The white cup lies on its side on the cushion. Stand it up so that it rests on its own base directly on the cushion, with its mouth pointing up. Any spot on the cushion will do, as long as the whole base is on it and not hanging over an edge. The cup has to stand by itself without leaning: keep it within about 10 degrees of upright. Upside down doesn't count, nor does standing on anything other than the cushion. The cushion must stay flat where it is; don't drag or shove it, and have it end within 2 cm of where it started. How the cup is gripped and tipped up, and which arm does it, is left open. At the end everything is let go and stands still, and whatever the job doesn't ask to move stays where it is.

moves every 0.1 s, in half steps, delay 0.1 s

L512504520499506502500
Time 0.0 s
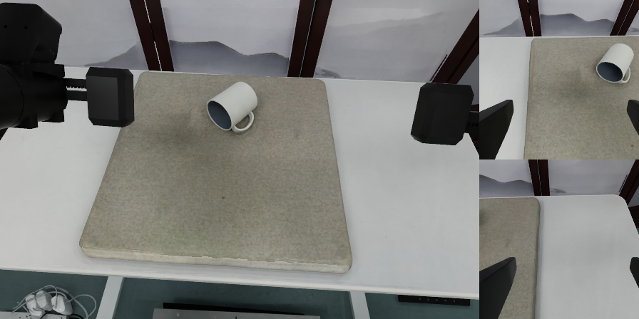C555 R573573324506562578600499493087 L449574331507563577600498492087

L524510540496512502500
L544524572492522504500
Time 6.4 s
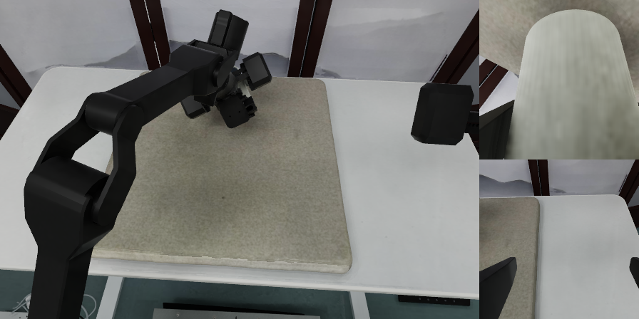C555 R573573324506562578600499493086 L495623386511575566407531480077

L500520497510536552500
L500526500505522532500
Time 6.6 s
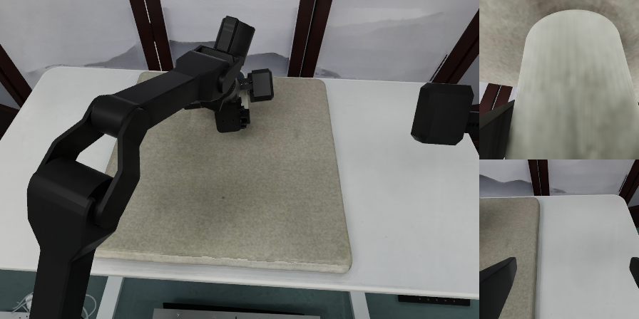C555 R573573324506562578600499493086 L495624386506573568400509499077

L500518500503508513500
L500508500
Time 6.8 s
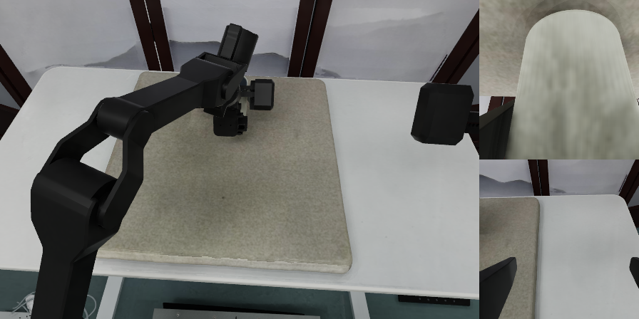C555 R573573324506562578600499493086 L496627386504573568400501505077

hold
hold
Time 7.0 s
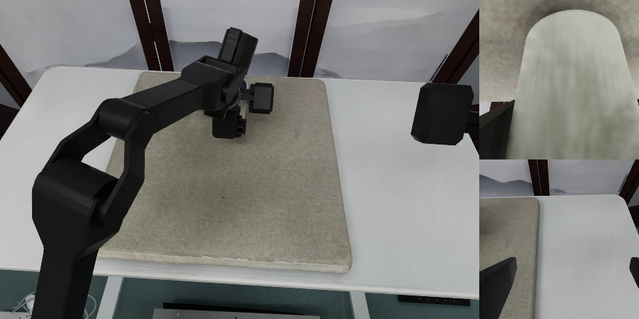C555 R573573324506562578600499493086 L495628386504573568400500506077

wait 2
L500502500
L500506500
L500508500
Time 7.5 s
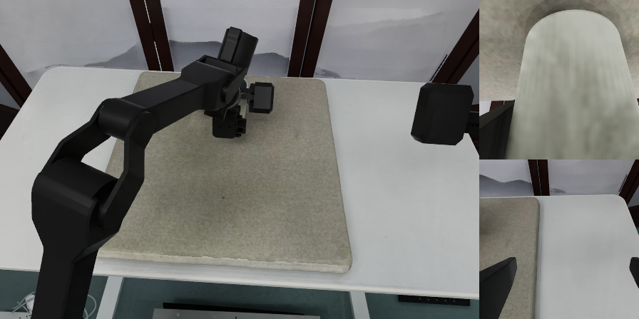C555 R573573324506562578600499493086 L495627386504573569400500506077

L500510500
L500510500
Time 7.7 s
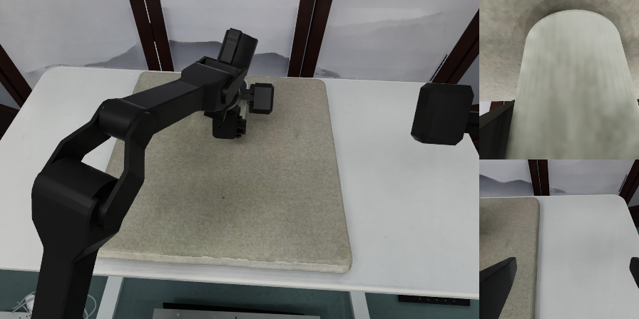C555 R573573324506562578600499493086 L495628386504572569400500506077

L498512499
L498512499
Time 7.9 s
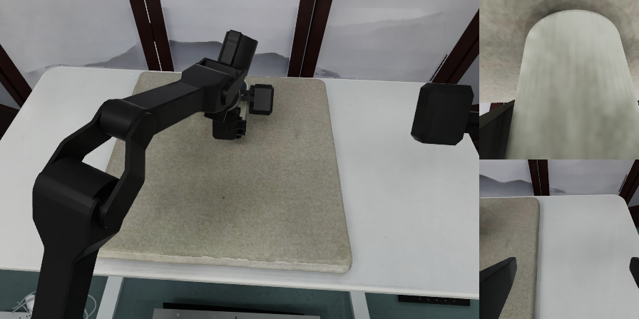C555 R573573324506562578600499493086 L495629386504572569400500506077

L500510500
L500510500
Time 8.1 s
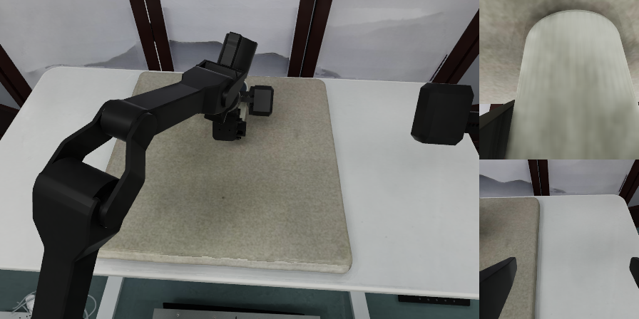C555 R573573324506562578600499493086 L495629386504572569400500506077

L500512500
L501514498
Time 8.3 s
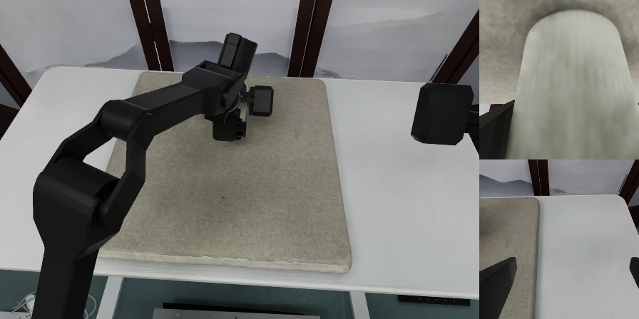C555 R573573324506562578600499493086 L495630386504572569400500506077

L500516497
L500500500500500500500
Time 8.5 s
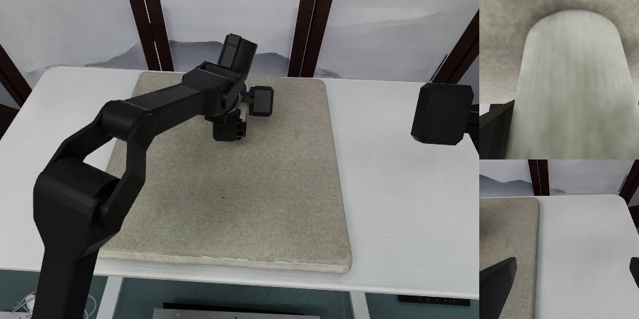C555 R573573324506562578600499493086 L496630386504572570400500505077

L500500500
L500504500
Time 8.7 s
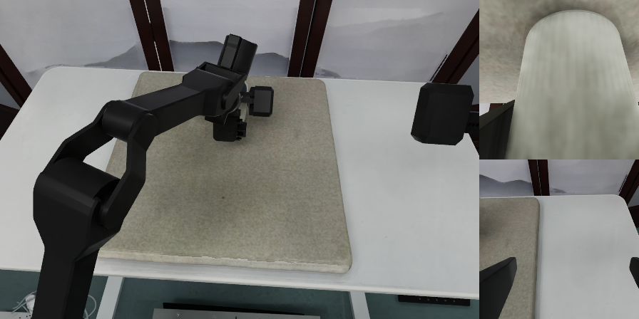C555 R573573324506562578600499493086 L496630386504571570400500505077

L498506499
L498506499
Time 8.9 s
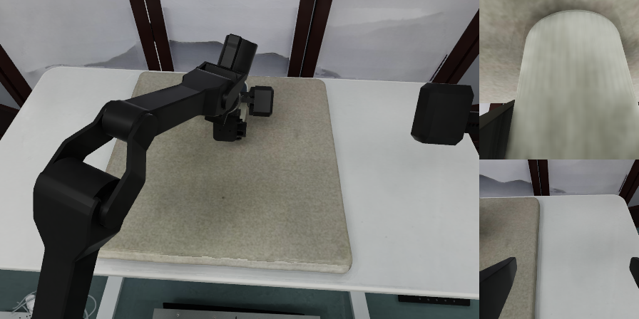C555 R573573324506562578600499493086 L496630386504571570400500505077

L498506499500500500514
L501504498500500500510
L501506498497500500507
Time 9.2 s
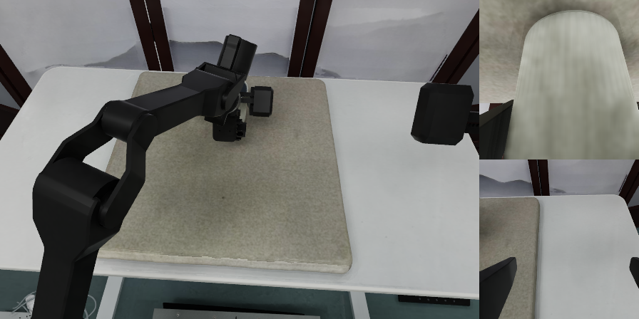C555 R573573324506562578600499493086 L495630386504571570400500505084

hold
hold
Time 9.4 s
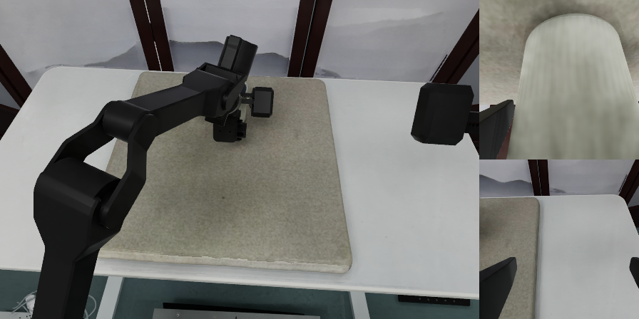C555 R573573324506562578600499493086 L496630386504572570400500505086

L500504500
hold
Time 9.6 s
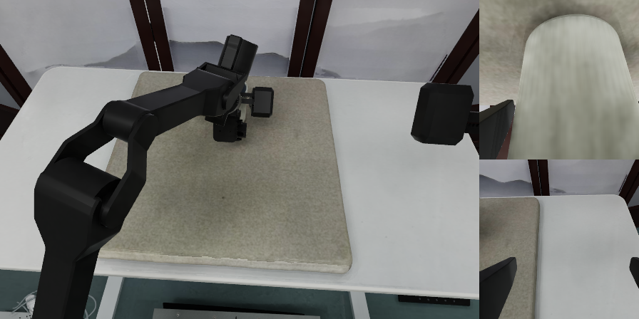C555 R573573324506562578600499493086 L496630386504572569400500505085

L499494492
L500488484
L498472468
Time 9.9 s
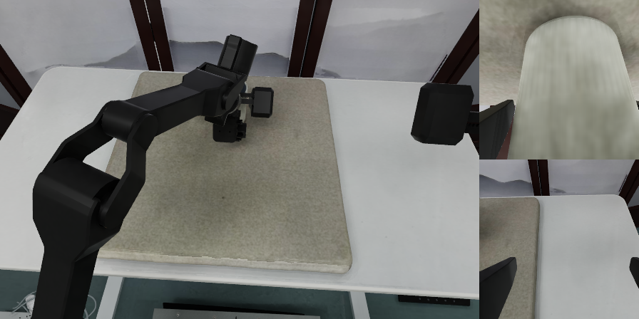C555 R573573324506562578600499493086 L495630385504572569400500505085

L498458455
L497446446
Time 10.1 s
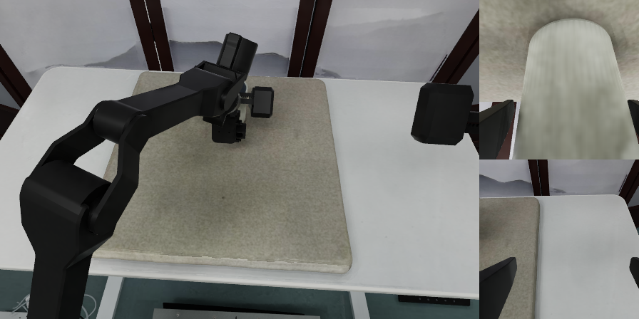C555 R573573324506562578600499493086 L495626382504572569400500505085

L496440445
L497448453
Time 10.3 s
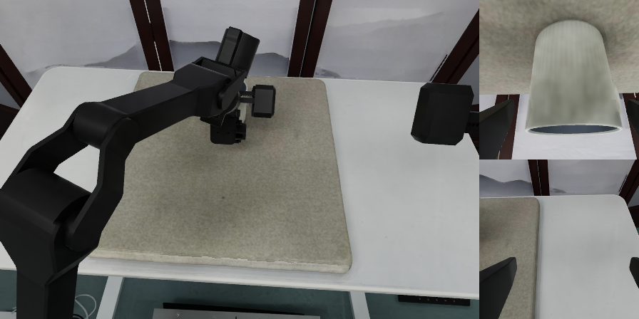C555 R573573324506562578600499493086 L495620376504572569400500506085

L499454463
L498468477
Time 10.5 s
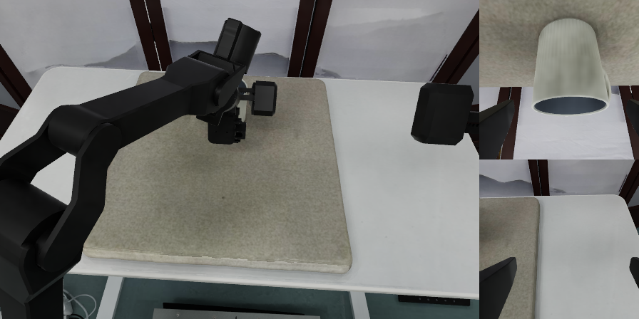C555 R573573324506562578600499493086 L495614372504572570400500506085

L499478486
L499490494
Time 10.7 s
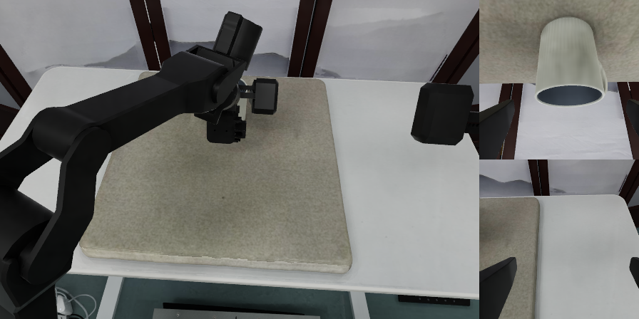C555 R573573324506562578600499493086 L495611370504572569400500506085

hold
hold
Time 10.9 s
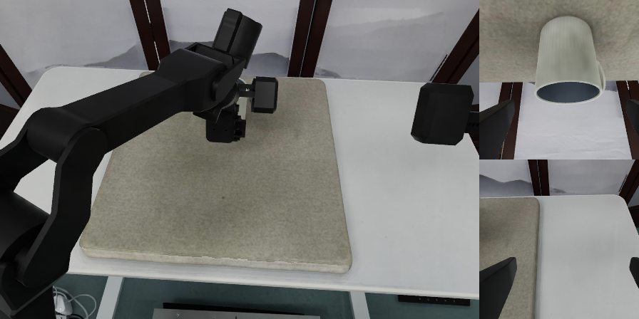C555 R573573324506562578600499493086 L495610370504572569400500505085

hold
hold
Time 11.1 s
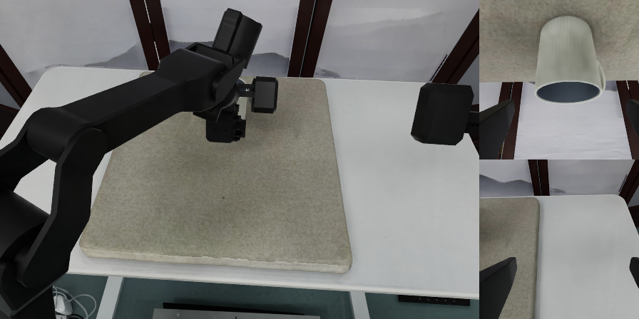C555 R573573324506562578600499493086 L495610370504572569400500505085

hold
hold
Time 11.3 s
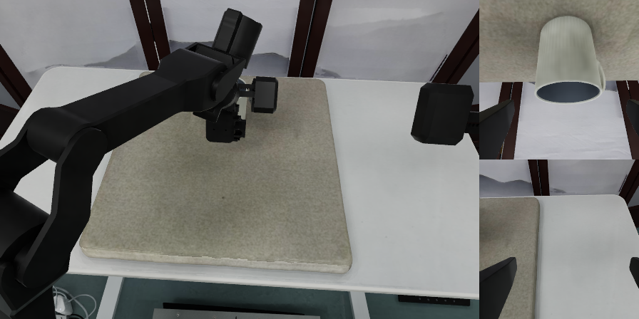C555 R573573324506562578600499493086 L495610370504572569400500505085

hold
hold
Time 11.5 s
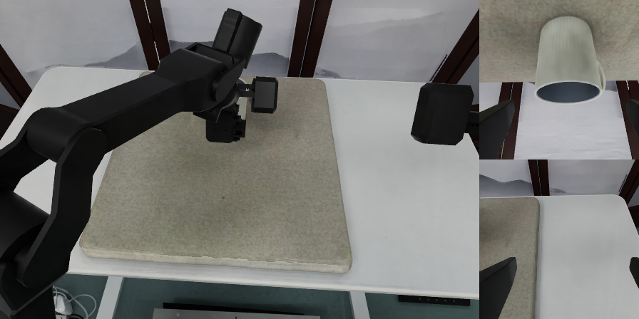C555 R573573324506562578600499493086 L495610370504572569400500505085

hold
hold
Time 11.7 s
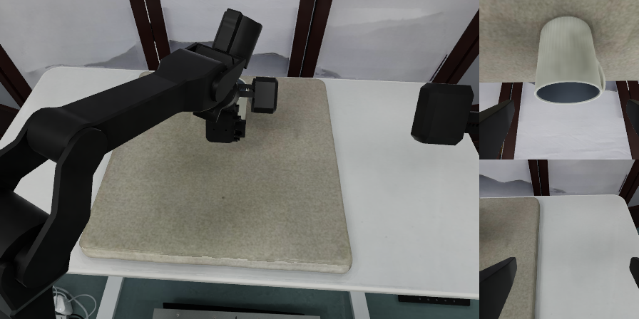C555 R573573324506562578600499493086 L495610370504572569400500505085

hold
hold
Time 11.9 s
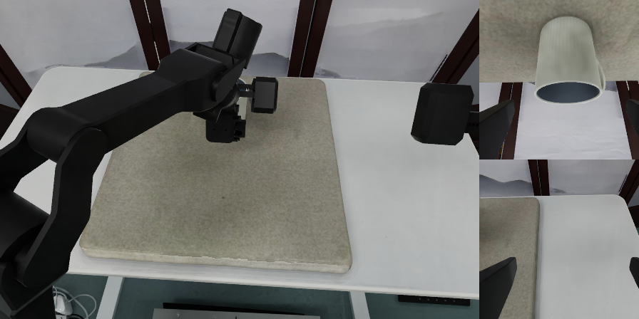C555 R573573324506562578600499493086 L495610370504572569400500505085

hold
hold
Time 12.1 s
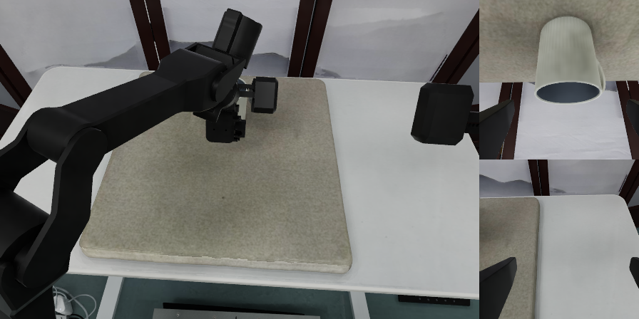C555 R573573324506562578600499493086 L495610370504572569400500505085

done
